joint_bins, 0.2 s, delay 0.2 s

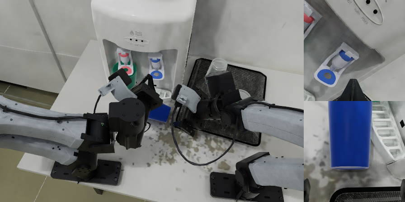R joints 31 64 21 -4 -25 -40, 202 -27 70, 31 68 -67, 95 -25 19, 97. L joints -79 44 13 27 -73 -53, 194 70 225, 99 -11 -2, -6 -64 76, 0. Camera -223 15 719, 57 6 -82, 11 -99 0

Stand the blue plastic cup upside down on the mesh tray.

128 128 128 128 128 128 251 128 128 128 128 128 128 0
